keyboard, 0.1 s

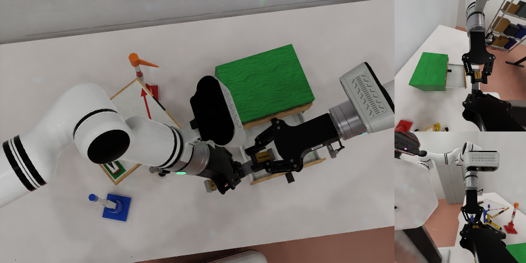R 99 664 134, -87 37 -31, -26 17 95, 24. L 68 699 119, 55 84 0, 27 -17 -95, 12. Camera 935, 0 97 26, 100 0 0

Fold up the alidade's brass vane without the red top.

R> d1 r3 w1 x24 L> x12
